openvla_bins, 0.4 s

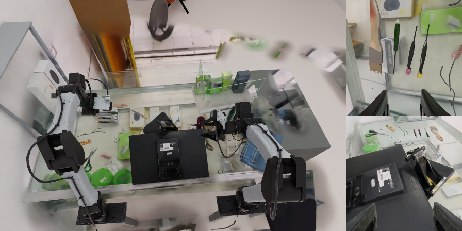R 136 60 851, -93 9 37, 14 -83 55, 55. L -376 -34 952, 8 22 97, 4 97 -22, 31. Camera 937, 0 -53 -85

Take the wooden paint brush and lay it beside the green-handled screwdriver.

done
